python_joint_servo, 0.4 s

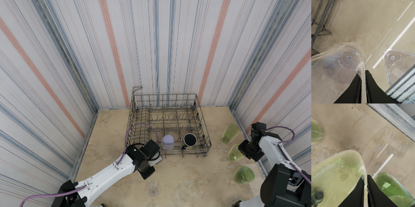R joints -23 91 68 -58 4 32, 280 -442 110, 10 -13 -99, -83 -56 -1, 5. L joints -44 83 64 -60 -2 10, 208 113 127, 15 -9 -98, -80 -60 -7, 6. Camera -57 44 898, 70 2 -72, -1 -100 -3
right.servo_j([-0.401, 1.596, 1.181, -1.008, 0.077, 0.555])
right.gripper.move(0.005)
left.servo_j([-0.773, 1.453, 1.112, -1.052, -0.035, 0.171])
left.gripper.move(0.006)

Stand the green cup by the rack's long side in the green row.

right.gripper.move(0.084)
left.servo_j([-0.776, 1.466, 1.114, -1.044, -0.028, 0.174])
left.gripper.move(0.084)
